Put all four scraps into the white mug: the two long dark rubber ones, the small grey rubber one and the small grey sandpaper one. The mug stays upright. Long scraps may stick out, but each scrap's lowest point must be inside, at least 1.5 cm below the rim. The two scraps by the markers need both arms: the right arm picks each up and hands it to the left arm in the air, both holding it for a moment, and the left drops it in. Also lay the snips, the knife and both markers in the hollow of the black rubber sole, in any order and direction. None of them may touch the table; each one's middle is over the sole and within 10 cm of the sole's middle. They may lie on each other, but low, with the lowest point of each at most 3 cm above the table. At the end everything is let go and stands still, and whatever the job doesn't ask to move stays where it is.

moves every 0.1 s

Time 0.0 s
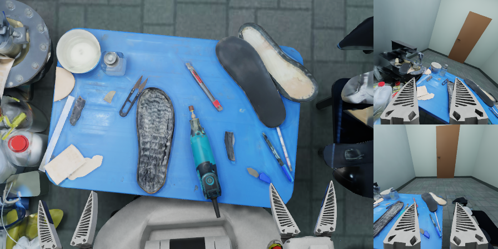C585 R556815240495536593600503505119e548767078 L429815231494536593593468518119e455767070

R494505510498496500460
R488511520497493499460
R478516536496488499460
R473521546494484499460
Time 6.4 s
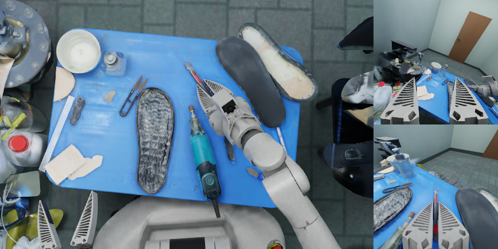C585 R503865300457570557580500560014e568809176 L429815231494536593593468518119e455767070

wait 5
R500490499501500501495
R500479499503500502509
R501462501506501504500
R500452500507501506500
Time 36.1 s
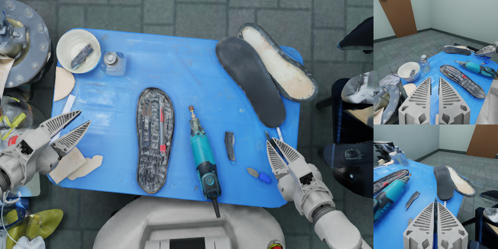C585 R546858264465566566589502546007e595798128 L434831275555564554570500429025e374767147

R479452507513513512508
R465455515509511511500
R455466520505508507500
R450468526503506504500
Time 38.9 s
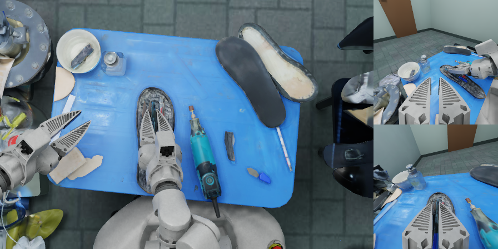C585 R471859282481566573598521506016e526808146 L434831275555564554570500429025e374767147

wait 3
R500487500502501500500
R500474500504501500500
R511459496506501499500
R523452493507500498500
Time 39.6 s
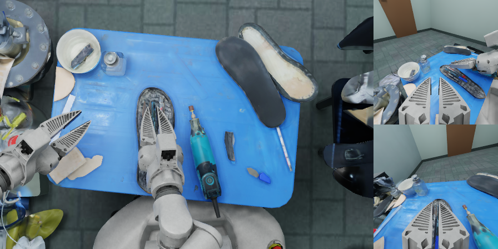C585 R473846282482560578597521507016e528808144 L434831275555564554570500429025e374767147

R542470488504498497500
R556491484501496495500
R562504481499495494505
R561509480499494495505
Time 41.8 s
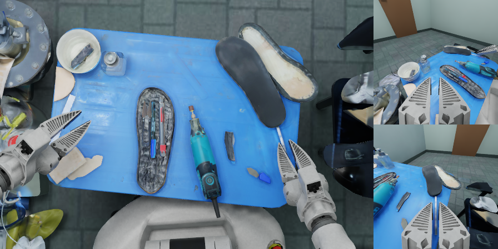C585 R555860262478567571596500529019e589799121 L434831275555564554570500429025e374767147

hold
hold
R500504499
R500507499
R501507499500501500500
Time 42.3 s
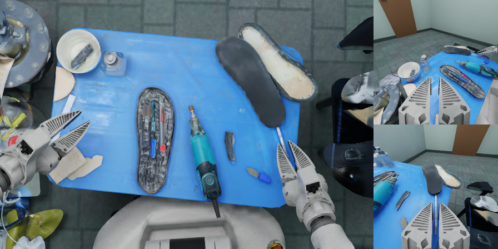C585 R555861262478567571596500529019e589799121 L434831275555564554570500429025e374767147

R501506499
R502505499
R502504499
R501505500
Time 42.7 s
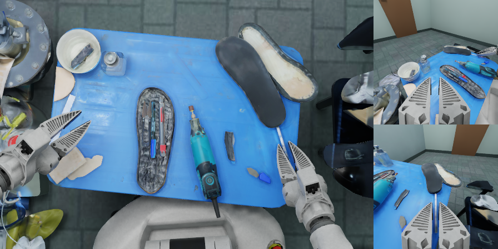C585 R555863262479567571596500529019e589799120 L434831275555564554570500429025e374767147

R500505500
R500503500
hold
R500500500500500500487
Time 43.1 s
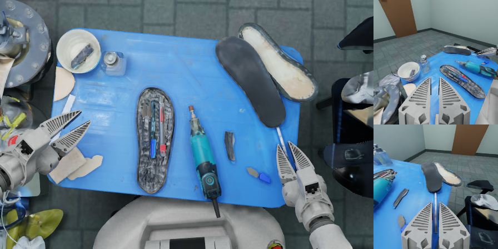C585 R556865262479567571596500528015e589799120 L434831275555564554570500429025e374767147

R500500500500500500487
hold
hold
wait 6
R500487500501501501495
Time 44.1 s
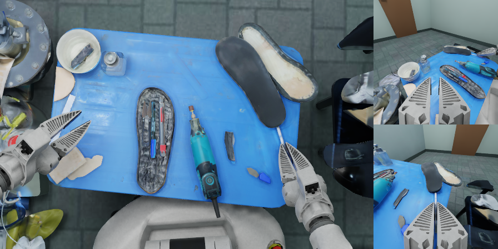C585 R556864262479567571596500528005e588799120 L434831275555564554570500429025e374767147

R500475500502502502495
R499457499502502504495
R498445499503502506508
R485446501503504507500
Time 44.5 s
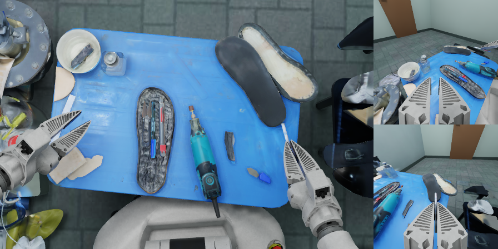C585 R555846262477563575597506525005e586800119 L434831275555564554570500429025e374767147

R472453502502505509500
R456468508501505509500
R446484512500505509500
R440492513499504509500
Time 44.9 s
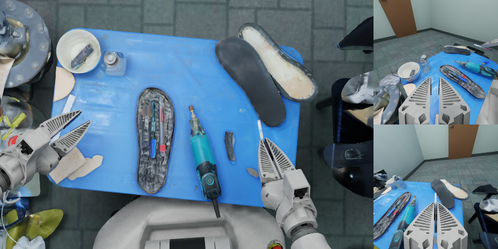C585 R536837264475560576597517518005e570808125 L434831275555564554570500429025e374767147

R441495514499505509500e460514521
R441497513498505509500e465509517
R443498514499505508500
R442497515499505509500
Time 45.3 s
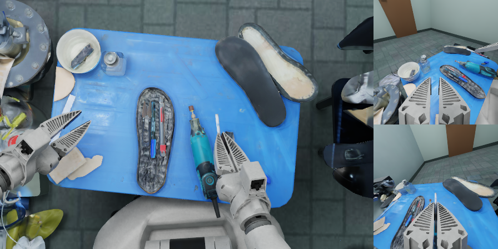C585 R510837267472560575595529512005e555811131 L434831275555564554570500429025e374767147

R444498515499506509500
R444498515499506509500
R444499514499505509500
R448512513498505509500
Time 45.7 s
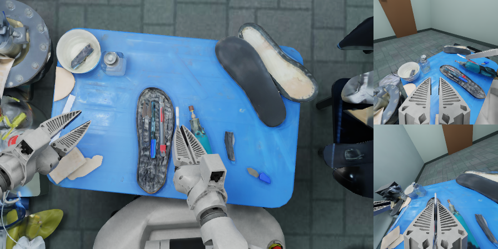C585 R486839271470558576591541505005e541810133 L434831275555564554570500429025e374767147

R453525512498505509500e473493500
R470533508498503507500e485495498
R486536503497501505500
R498533500497501502500
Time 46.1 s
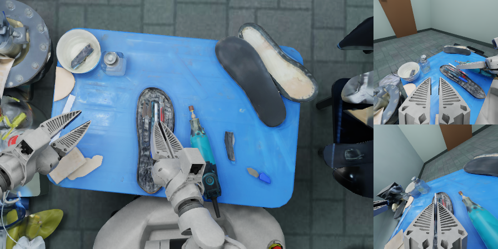C585 R475851274467557575587549501005e535809133 L434831275555564554570500429025e374767147

R502526500498501501500
R502517500
R503512500
R503506501499500500514
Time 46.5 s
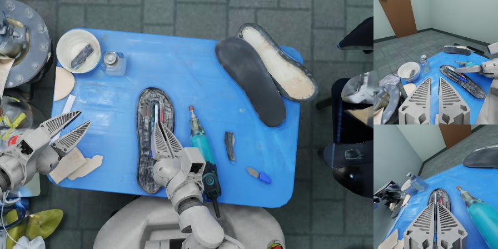C585 R475857274467558574587550499008e536809133 L434831275555564554570500429025e374767147

R503503501499500500508
hold
hold
hold
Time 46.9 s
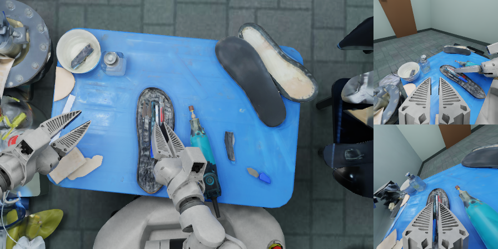C585 R475858274467559574587550499014e536809133 L434831275555564554570500429025e374767147

hold
hold
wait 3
R500485500506500499500
R500471500511500497500
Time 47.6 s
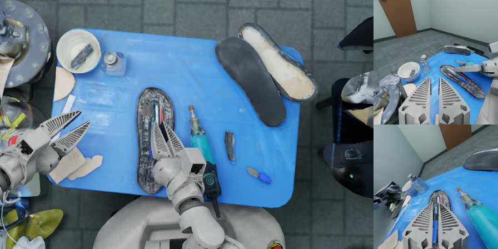C585 R475854274468555577587549502014e539809132 L434831275555564554570500429025e374767147

R515458502517495495500
R529451506521490493500
R550472509515485490500
R561495510507481489500
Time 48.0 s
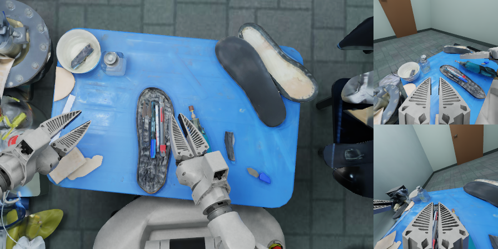C585 R490839278459541582589538526014e558811131 L434831275555564554570500429025e374767147

R563508507503479488509
R563510506502478488509e570490529
R559514488499477486506e571478521
R556516470497476484500
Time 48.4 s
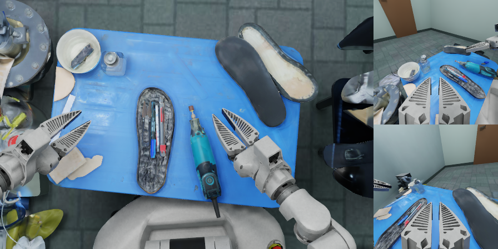C585 R515841278443547567581523553021e587805140 L434831275555564554570500429025e374767147

R545518450496476483500
R538519439496477483500
R531523434496478482500
R529525436496478481500
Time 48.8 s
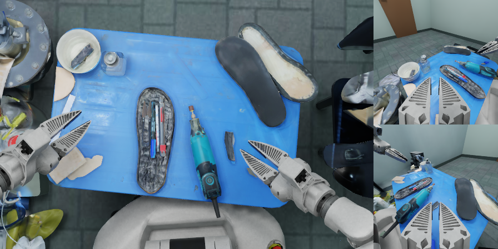C585 R531847257439564546565508576021e609789139 L434831275555564554570500429025e374767147

R518531452496482483500
R510535468496486485500
R505527484497491489500
R504519496498495492500
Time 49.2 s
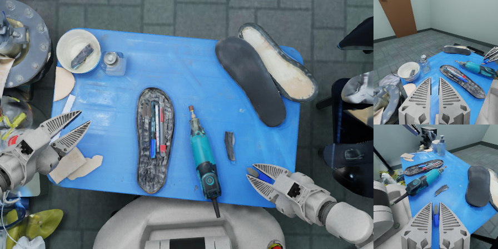C585 R534859244445577532552502585021e616780142 L434831275555564554570500429025e374767147

R503510502500498496500
R503502504
R501501502
hold
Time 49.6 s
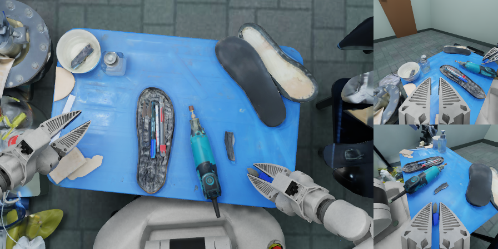C585 R535861245446578532551501586021e616780144 L434831275555564554570500429025e374767147

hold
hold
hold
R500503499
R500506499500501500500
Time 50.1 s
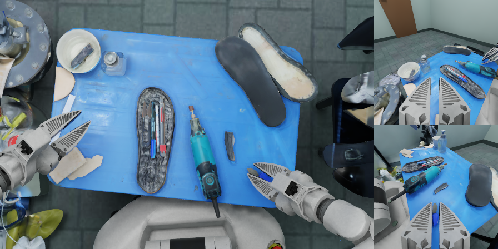C585 R535861245446578532551500586021e616780144 L434831275555564554570500429025e374767147

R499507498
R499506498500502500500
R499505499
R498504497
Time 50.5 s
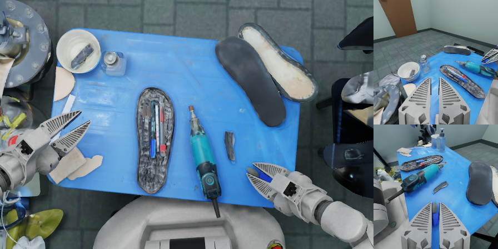C585 R535864245447578533553500585021e615781143 L434831275555564554570500429025e374767147

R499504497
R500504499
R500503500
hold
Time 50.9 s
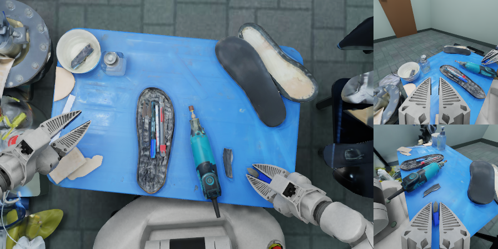C585 R535865245447578533553500585021e615781142 L434831275555564554570500429025e374767147

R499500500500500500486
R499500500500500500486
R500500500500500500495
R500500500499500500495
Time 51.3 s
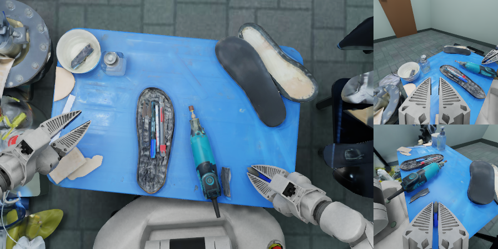C585 R535865245447578533553500585013e615781143 L434831275555564554570500429025e374767147

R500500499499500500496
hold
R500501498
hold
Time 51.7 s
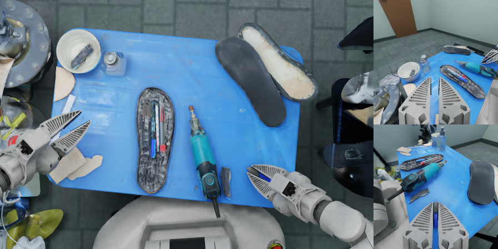C585 R535865245447578533553500585013e615781143 L434831275555564554570500429025e374767147

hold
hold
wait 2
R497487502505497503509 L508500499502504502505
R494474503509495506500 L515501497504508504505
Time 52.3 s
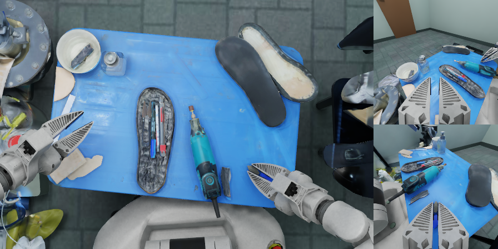C585 R535860246444575535551498586013e616781143 L436832275555565552568502426027e374767147

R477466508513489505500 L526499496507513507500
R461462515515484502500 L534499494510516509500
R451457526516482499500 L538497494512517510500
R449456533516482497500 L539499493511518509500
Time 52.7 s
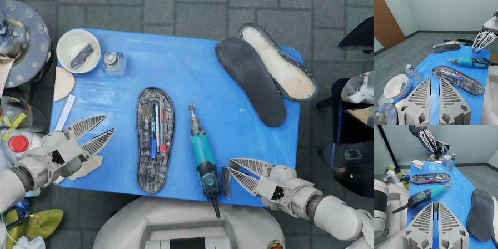C585 R519849250435568534532484593013e616780149 L450833272559565548549519415028e374766150

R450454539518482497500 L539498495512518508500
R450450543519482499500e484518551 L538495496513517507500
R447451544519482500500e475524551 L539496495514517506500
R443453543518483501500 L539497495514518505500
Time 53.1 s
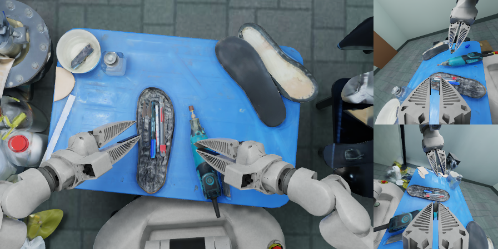C585 R498836262429564529506464593013e611786167 L466834269564563544524538411028e375767155

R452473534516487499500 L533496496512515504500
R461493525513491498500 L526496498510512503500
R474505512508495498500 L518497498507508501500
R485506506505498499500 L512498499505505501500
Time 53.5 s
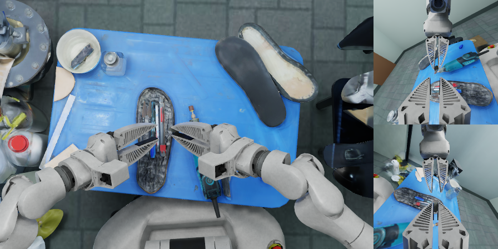C585 R486836269428562530495452587013e602791178 L476833267568561541509549413028e376769158

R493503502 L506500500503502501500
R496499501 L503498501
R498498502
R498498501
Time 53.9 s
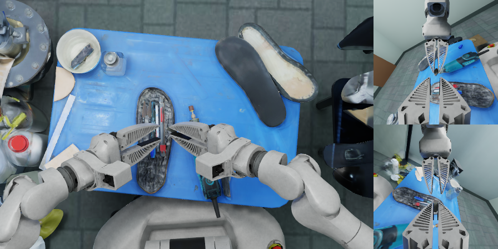C585 R485837270428562531495451587013e601792178 L477833267568560542508550414028e376769158

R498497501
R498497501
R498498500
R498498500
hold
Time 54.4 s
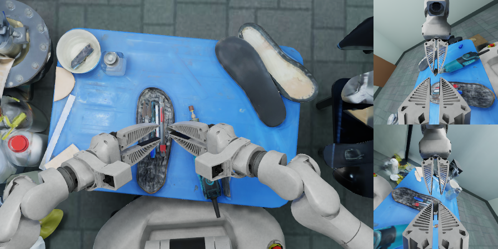C585 R485836270428562531495450586013e601792178 L477833267568560542508551414028e376770158

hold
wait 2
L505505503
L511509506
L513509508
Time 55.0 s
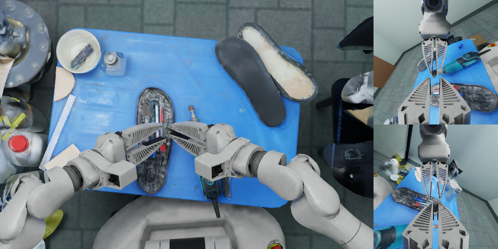C585 R484836270427561531495450586013e601792178 L480836268568560541507551414028e378772160

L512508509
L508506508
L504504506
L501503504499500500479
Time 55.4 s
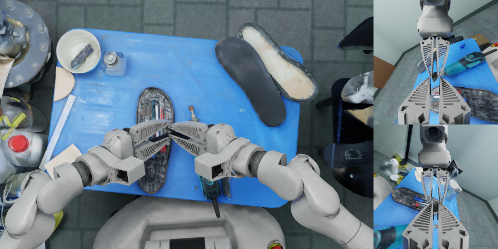C585 R484836270427561531495450586013e601792178 L484838270568560542507551414021e380775162

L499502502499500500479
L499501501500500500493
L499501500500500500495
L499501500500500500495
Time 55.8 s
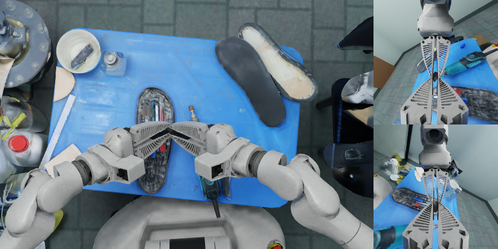C585 R484836270428561531495450586013e601792178 L484838270569560541507551414013e380775163

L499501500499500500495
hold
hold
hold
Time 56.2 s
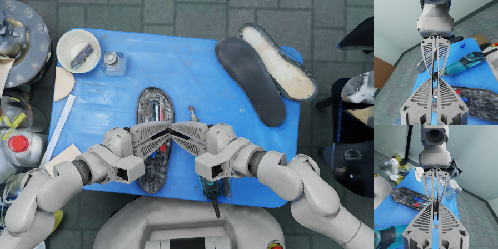C585 R484836270427561531495450586013e601792178 L484838270569560541507551414013e380775163

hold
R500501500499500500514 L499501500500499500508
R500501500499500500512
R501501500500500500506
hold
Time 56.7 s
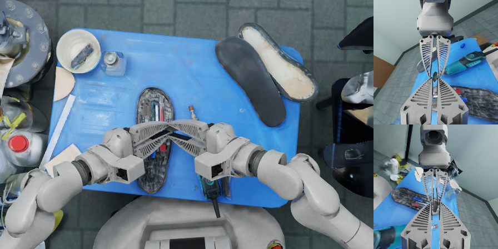C585 R484836270428562531494450586023e602791177 L483838270568560542508551414013e380775162

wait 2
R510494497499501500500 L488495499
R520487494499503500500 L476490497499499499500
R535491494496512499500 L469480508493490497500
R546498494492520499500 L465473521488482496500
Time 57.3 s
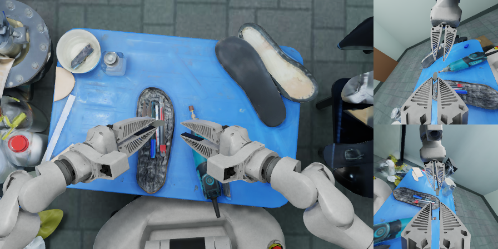C585 R494830270431562538506453588023e607788173 L473831274566560545518545413013e377771160

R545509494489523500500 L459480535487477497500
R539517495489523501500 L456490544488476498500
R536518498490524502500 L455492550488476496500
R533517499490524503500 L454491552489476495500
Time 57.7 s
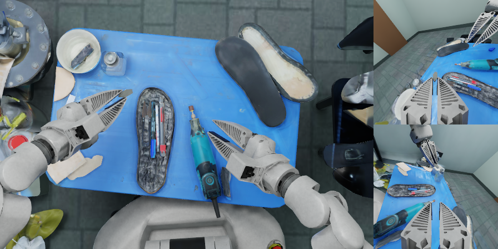C585 R511833271445566551537465586023e609789164 L454828291551567554549528418013e379770167

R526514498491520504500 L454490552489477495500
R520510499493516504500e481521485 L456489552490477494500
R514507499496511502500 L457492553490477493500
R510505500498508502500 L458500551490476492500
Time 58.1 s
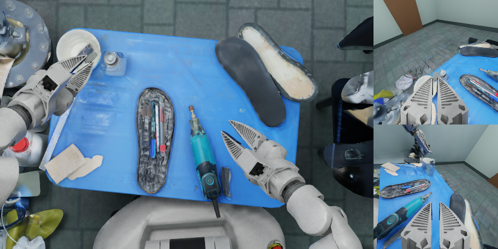C585 R518837271453568556555474579023e603795159 L434828311538573557576511436013e385770182

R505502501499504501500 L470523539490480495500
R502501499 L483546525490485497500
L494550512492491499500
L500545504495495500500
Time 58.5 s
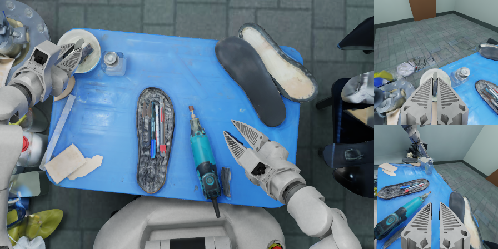C585 R519837271453568556557474578023e602796158 L427845319529579554587501451013e393771192

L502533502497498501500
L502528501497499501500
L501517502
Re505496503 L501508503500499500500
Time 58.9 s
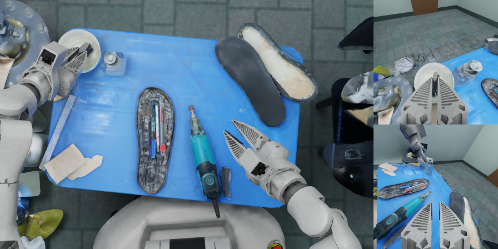C585 R519837271453568556557475578023e602796158 L427855319528581552588500453013e396773194

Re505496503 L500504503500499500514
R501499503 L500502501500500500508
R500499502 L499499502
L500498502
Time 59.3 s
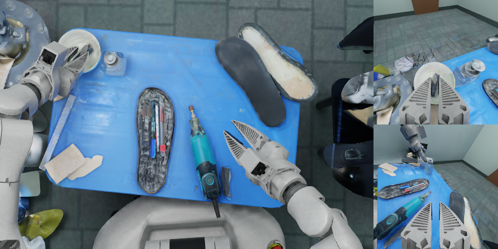C585 R519837271454568556557475578023e603795158 L427856319528581552589499454022e396773195

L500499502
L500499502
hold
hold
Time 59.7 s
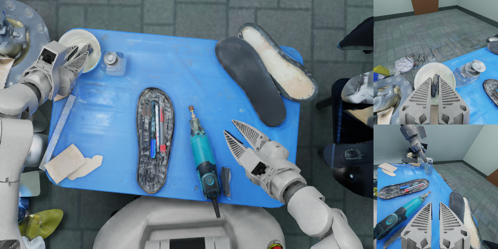C585 R519837271454568557557474578023e603795158 L427856320528581552589499454021e396773195

hold
hold
R502499488500502502508 L501487498503501499500
R504497476499504503508 L501474497506503497500
R504499452497507506505 L504466477508506495500
